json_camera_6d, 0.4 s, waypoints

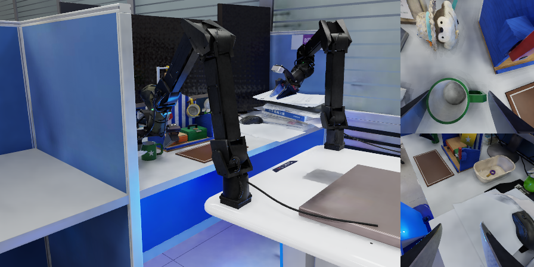R 322 -160 1432, -76 65 -3, -25 -25 94, 56. L -164 46 1134, -27 67 69, 89 -10 44, 86. Camera 365, 0 -97 -25
{"right": {"position": [0.322, -0.160, 1.432], "rotation": [-0.601, -0.718, -0.350, -0.251, -0.247, 0.936], "gripper": 0.056}, "left": {"position": [-0.164, 0.046, 1.134], "rotation": [-0.361, -0.735, 0.574, 0.893, -0.096, 0.439], "gripper": 0.086}}

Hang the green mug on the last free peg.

{"right": {"position": [0.322, -0.160, 1.432], "rotation": [-0.602, -0.718, -0.349, -0.250, -0.245, 0.937], "gripper": 0.056}, "left": {"position": [-0.164, 0.045, 1.135], "rotation": [-0.364, -0.737, 0.570, 0.892, -0.099, 0.441], "gripper": 0.063}}
